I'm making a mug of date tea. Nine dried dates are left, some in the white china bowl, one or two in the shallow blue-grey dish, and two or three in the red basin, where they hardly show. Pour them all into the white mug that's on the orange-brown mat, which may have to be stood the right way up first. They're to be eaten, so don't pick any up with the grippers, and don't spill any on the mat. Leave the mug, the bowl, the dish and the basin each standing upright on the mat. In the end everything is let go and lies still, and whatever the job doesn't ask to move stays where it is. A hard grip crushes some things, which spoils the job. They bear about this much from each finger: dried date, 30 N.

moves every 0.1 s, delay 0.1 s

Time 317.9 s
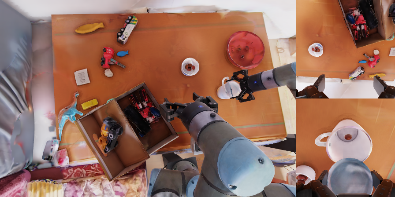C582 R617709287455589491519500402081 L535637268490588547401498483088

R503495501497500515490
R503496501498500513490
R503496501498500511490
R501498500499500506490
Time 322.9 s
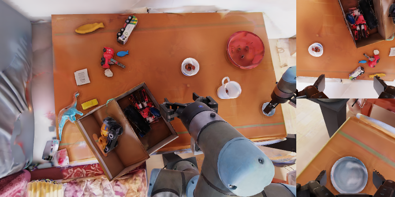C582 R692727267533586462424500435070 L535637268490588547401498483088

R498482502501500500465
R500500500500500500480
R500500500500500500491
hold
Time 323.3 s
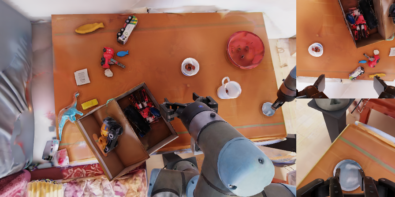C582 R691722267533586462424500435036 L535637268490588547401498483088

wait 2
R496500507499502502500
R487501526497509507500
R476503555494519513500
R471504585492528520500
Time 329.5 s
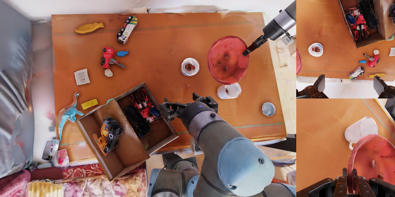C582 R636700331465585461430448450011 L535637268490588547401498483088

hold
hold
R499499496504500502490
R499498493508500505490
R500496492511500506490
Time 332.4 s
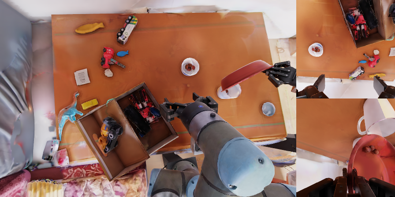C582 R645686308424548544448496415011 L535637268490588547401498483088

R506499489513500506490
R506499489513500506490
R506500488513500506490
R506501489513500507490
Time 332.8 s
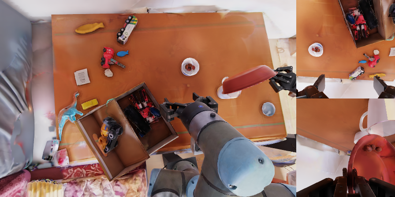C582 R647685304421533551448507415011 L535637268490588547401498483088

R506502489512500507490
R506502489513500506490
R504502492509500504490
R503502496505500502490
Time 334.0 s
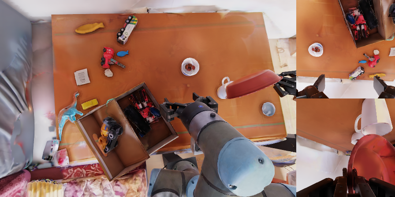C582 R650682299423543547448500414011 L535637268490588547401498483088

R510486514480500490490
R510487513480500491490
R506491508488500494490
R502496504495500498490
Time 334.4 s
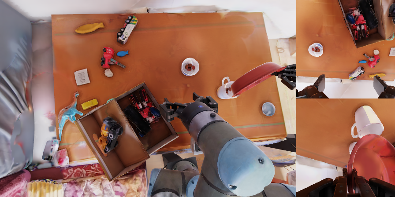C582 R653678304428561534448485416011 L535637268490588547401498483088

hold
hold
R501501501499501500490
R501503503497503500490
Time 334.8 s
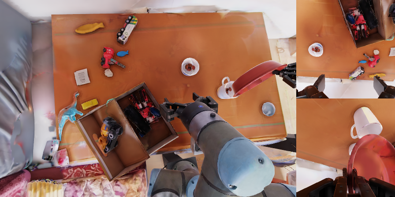C582 R653678304428561534447485416011 L535637268490588547401498483088

R502507506494506502490
R502511508490508503490
R503516510487511505490
R504519512484513505490
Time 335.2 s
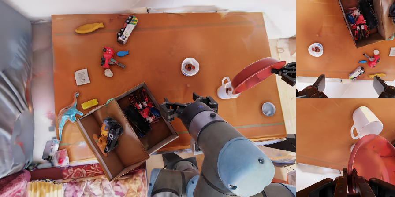C582 R654681306430562534440474424011 L535637268490588547401498483088

R505522514481516506490
R506525515479518506490
R506527516477520507490
R507529517477521507490
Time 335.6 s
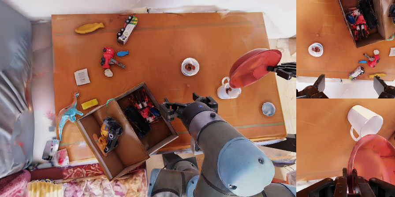C582 R656690312432565533429452448011 L535637268490588547401498483088

R508530517476522508490
R509532517475523508490
R509533516474524508490
R509533515475524508490
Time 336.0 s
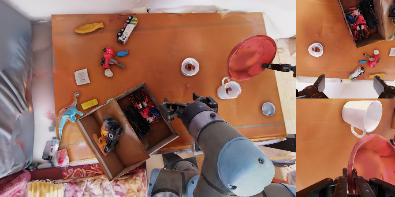C582 R658700317434568531425436483011 L535637268490588547401498483088

R510533514476525508490
R511533513476524507490
R510533510476524507490
R510531510478522506490
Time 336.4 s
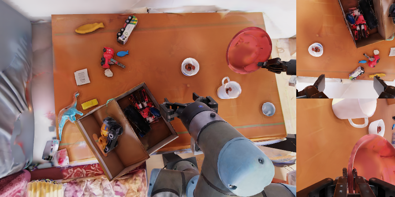C582 R662714322437572529435431532011 L535637268490588547401498483088

R509529509480522506490
R509527507482519505490
R508524506483518505490
R507520505486515504490
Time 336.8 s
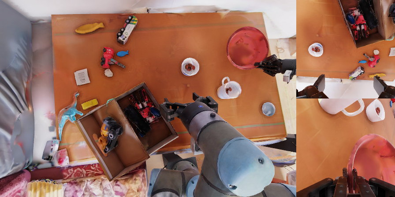C582 R666724325439575527452438563011 L535637268490588547401498483088

R505516504489512503490
R504512502492509502490
R503508502495505501490
R502503501498502501490
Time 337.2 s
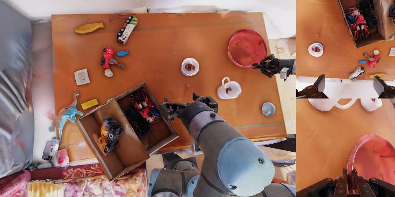C582 R667729326440576526463445575011 L535637268490588547401498483088

hold
hold
hold
hold
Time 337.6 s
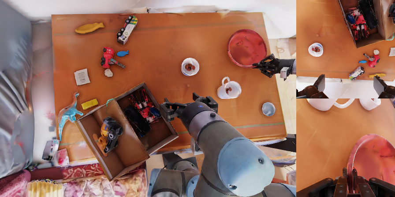C582 R667729326440575526464445575011 L535637268490588547401498483088

R500506500
R500511500
R500511500
R500507500
R500504500
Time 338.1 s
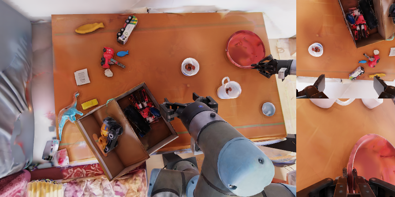C582 R667732326440575526464445575011 L535637268490588547401498483088

R500503500
R500502500500500500525
R500501500500500500525
R500501500500500500525
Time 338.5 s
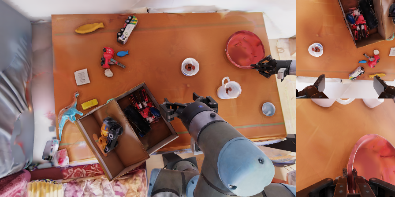C582 R667733326440575526464445575021 L535637268490588547401498483088

R500500499500500500515
R509489496
R518477492
R518455493500500500493
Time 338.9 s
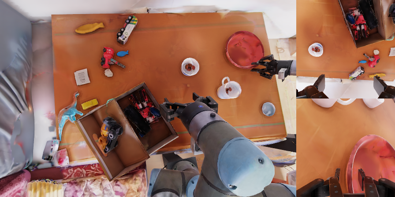C582 R670729325440576526464445575036 L535637268490588547401498483088

R512443495500500500493
R505458498500500500493
R502482499
hold
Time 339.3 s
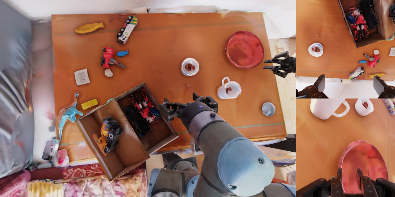C582 R673715324440576526463445575028 L535637268490588547401498483088

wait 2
R498500503499501500500
R491499508497502501500
R481499515492503502500
R471498521488504504500
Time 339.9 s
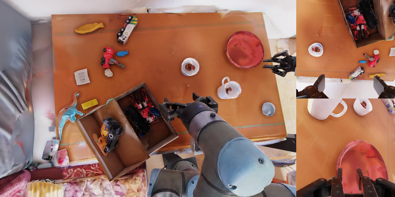C582 R671715326440576524466448578028 L535637268490588547401498483088

R460498526484505504500
R451499528481506504500
R441500528478507503500
R434502526476509502500
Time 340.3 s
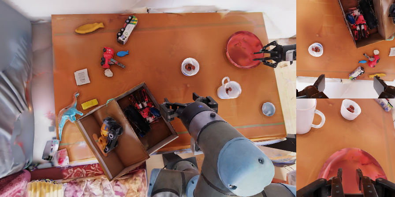C582 R654714337437577511474466591028 L535637268490588547401498483088

R426504522475509501500
R422506516474509499500
R420508510474509498500
R420509503474510496500
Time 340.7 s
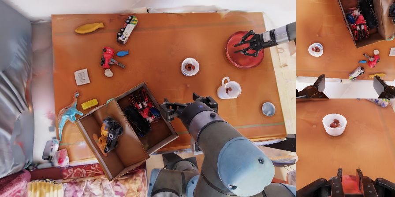C582 R626715344437578493486498599028 L535637268490588547401498483088

R422511496475510495500
R426512489477509494500
R433513485479508494500
R442512483482506493500
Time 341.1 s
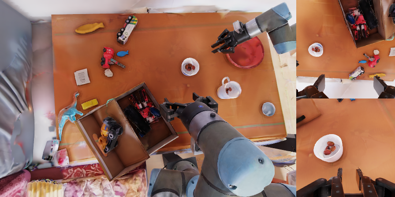C582 R598719341441577477499528596028 L535637268490588547401498483088

R453511483485505494500
R466508485490504495500
R479506490494503497500
R491503495497501499500
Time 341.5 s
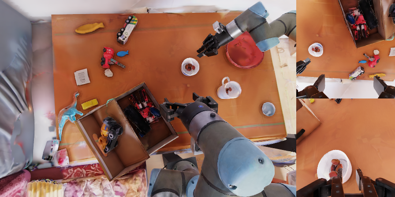C582 R584722336444577469506542591028 L535637268490588547401498483088

R498502498
hold
hold
hold
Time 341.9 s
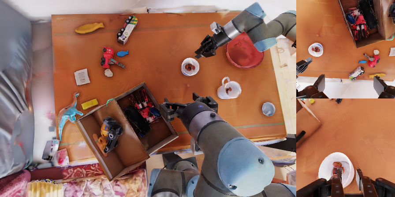C582 R583723336444577468506543590028 L535637268490588547401498483088

hold
R497505500
R493510500
R490513500
R492509499
R492509498
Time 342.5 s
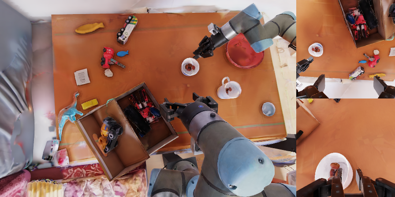C582 R581726336444577468506543590028 L535637268490588547401498483088

R491510496
R490513494
R493508495
R494507496
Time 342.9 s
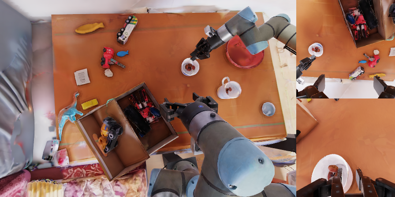C582 R579730335444576468506543590028 L535637268490588547401498483088

R494507496
R494507497
R495504498
R497502499501500500471
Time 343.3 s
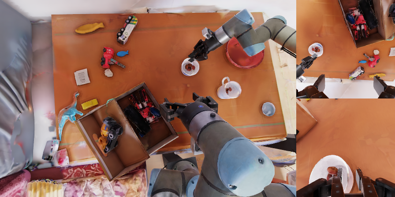C582 R577732334444576468506543590028 L535637268490588547401498483088

R498501499501500500471
R499501499500500500473
R500501498500500499486
R500501498500500499486
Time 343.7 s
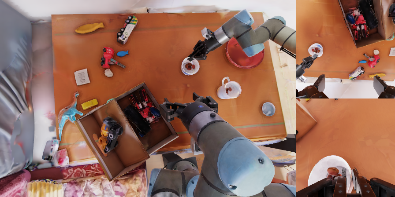C582 R577732334444577468506542590014 L535637268490588547401498483088

R500501499500500499486
hold
hold
hold
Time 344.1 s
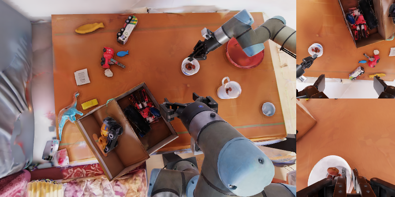C582 R577732334445577468507542590014 L535637268490588547401498483088

hold
R500497498
R500493498
R501482497
R502472497
R512462492
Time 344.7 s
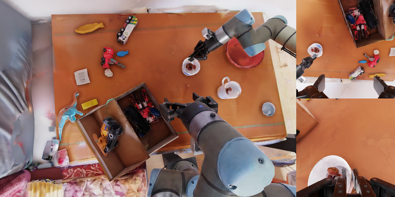C582 R577728333445577468507542590014 L535637268490588547401498483088

R521459486
R517471490
R507486497
R500498501
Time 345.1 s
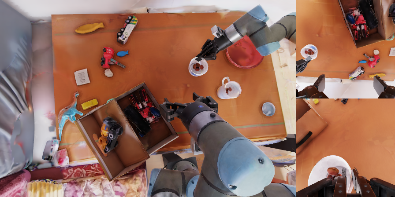C582 R582718329445577468507542590014 L535637268490588547401498483088

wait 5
R504495498500501499490
R517487493499504496490
R537477483497508492490
R556469473496512488490
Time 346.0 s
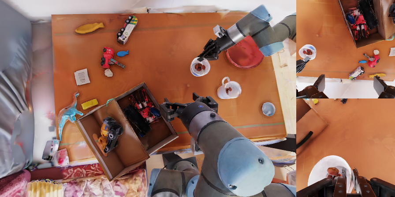C582 R588714326447579469513543589014 L535637268490588547401498483088

R570466462496516485490
R581467453496518483490
R587473444496519483490
R588480440497519483490
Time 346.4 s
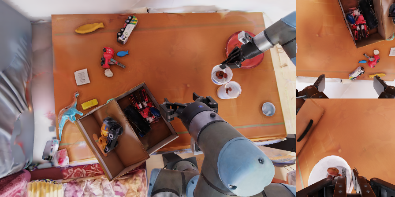C582 R612703313456586474537543583014 L535637268490588547401498483088

R583488440497518485490
R573495446498516487490
R557500457498512490490
R536502472499508493490
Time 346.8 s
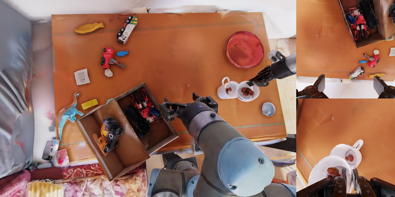C582 R644699290469593480563536569014 L535637268490588547401498483088

R516501488500503497490
R504500497
hold
hold
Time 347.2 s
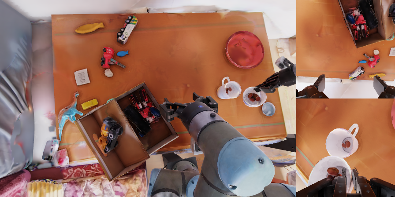C582 R648699287471594481565534567014 L535637268490588547401498483088

hold
R499501503497501496490
R498502506494501493490
R496504506490501488490
R495505504489500484490
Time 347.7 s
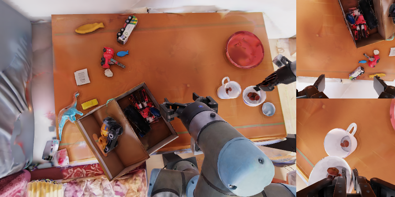C582 R647699288476594477568533565014 L535637268490588547401498483088

R494506503488500481490
R494507504487500481490
R493507504487500482490
R493506504487500482490
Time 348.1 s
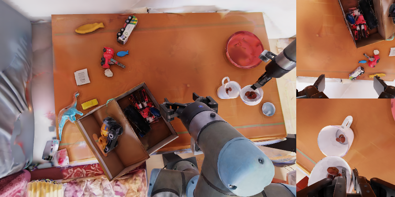C582 R645701290500592460576526560014 L535637268490588547401498483088

R494503503489499484490
R495502502491500486490
R496501502492500487490
R496501502492500487490
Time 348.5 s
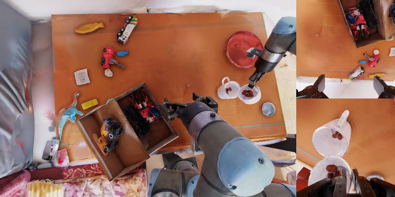C582 R643702291517584449580519557014 L535637268490588547401498483088

R496501502491500487490
R495501502491500488490
R495502502491500488490
R496502502492500488490
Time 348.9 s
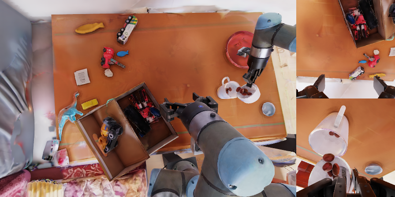C582 R642702292529574440583512555014 L535637268490588547401498483088

R496502502492500487490
R495502502492500487490
R495501503491499487490
R495501502491500488490
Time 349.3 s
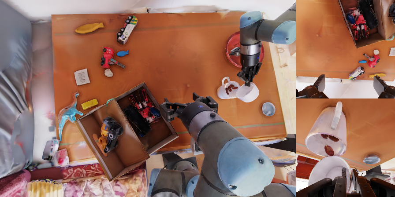C582 R640702293539563433584505554014 L535637268490588547401498483088

R496500503492500488490
R495501502492500488490
R497501501495499492490
R498502500497500496490
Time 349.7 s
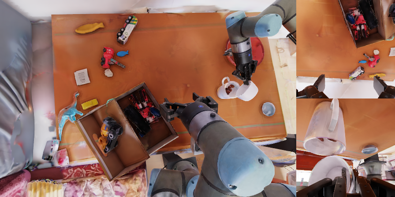C582 R638702294548548427584498554014 L535637268490588547401498483088

R500499499504500506490
R499496500509500514490
R500490500513500519490
R499487501513500519490
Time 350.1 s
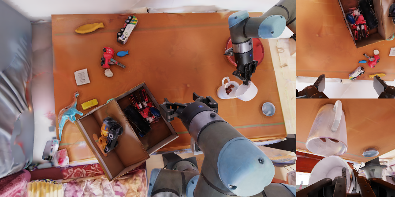C582 R638701294541561432584504555014 L535637268490588547401498483088

R494487504513500518490
R489487507512500519490
R485487509512500519490
R485487509512500519490
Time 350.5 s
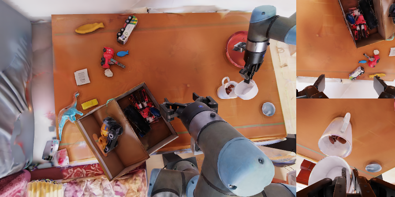C582 R635696296524579444581516556014 L535637268490588547401498483088

R485487509513500518490
R485487509513500518490
R485486509512500518490
R485486509512500519490
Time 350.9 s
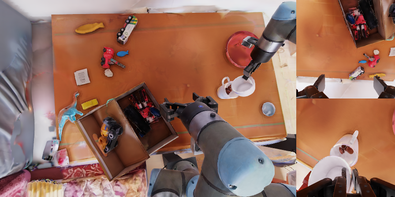C582 R629691300504591458577524560014 L535637268490588547401498483088

R491491506508500512490
R497496502503500505490
hold
hold
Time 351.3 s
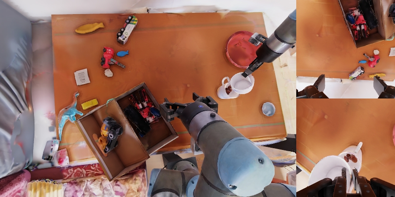C582 R627689301494593464574528561014 L535637268490588547401498483088

hold
R497503502500499501490
R488507508500496504490
R475513516500492509490
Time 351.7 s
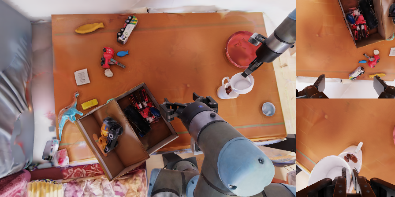C582 R626690302493593464572530562014 L535637268490588547401498483088

R462520524499487513490
R453526529499484517490
R446532533500481519490
R443537535501479522490
